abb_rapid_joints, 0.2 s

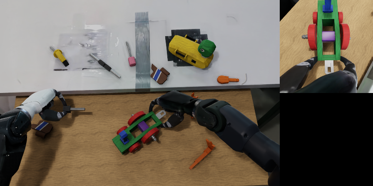R joints -52 -31 65 22 -6 -3 18, 458 -60 -12, -30 38 -87, 78 62 0, 52, tips 0 97 172, 1 165 187, -13 98 116, -31 103 119, -51 105 116. L joints -24 32 -5 -6 40 26 -51, 468 230 21, 8 -69 -72, 99 13 -1, 17, tips 37 94 173, 37 132 182, 37 94 119, 53 96 115, 70 102 111. Camera 126 -17 905, 42 2 -91, 4 -100 0
T_ROB_R: MoveAbsJ [-51.9,-30.8,64.9,22.0,-6.2,-2.8,18.3], vmax, fine, tool0;
T_ROB_R: g_MoveTo 52.4;
T_ROB_R: Set_thumb [0.1,96.5,171.6];
T_ROB_R: Set_index [1.2,164.9,187.1];
T_ROB_R: Set_middle [-13.1,97.9,116.4];
T_ROB_R: Set_ring [-30.8,102.8,119.0];
T_ROB_R: Set_little [-51.4,104.5,115.5];
T_ROB_L: MoveAbsJ [-23.7,32.3,-5.4,-5.6,40.2,26.3,-51.2], vmax, fine, tool0;
T_ROB_L: g_MoveTo 17.1;
T_ROB_L: Set_thumb [36.6,94.5,172.6];
T_ROB_L: Set_index [37.3,131.7,182.5];
T_ROB_L: Set_middle [37.2,94.0,118.8];
T_ROB_L: Set_ring [53.3,96.2,114.9];
T_ROB_L: Set_little [70.4,102.2,111.5];

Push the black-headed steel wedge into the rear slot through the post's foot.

T_ROB_R: MoveAbsJ [-50.1,-31.5,63.6,16.3,-5.9,5.8,16.8], vmax, fine, tool0;
T_ROB_R: g_MoveTo 1.6;
T_ROB_R: Set_thumb [0.1,96.3,171.6];
T_ROB_R: Set_index [1.2,164.3,187.2];
T_ROB_L: MoveAbsJ [-16.7,20.1,0.4,-12.6,53.1,27.5,-55.4], vmax, fine, tool0;
T_ROB_L: g_MoveTo 0.0;
T_ROB_L: Set_thumb [36.6,94.4,172.6];
T_ROB_L: Set_little [70.4,102.2,111.4];
